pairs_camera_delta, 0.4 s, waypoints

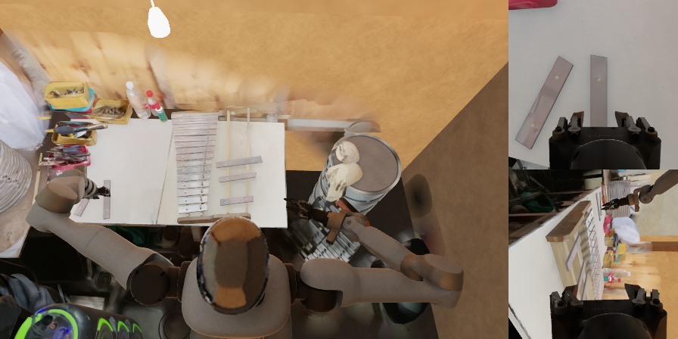R 138 145 1292, -86 -29 42, -21 -54 -81, 74. L -713 129 1444, -7 28 96, 98 -18 12, 51. Camera 1385, 2 -47 -88

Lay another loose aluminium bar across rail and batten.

R: position x=+0 y=+0 z=+0 rotation rx=+0.0 ry=+0.0 rz=+0.0 grip=+1 | L: position x=-2 y=+8 z=+19 rotation rx=-0.2 ry=-0.1 rz=+0.1 grip=+2
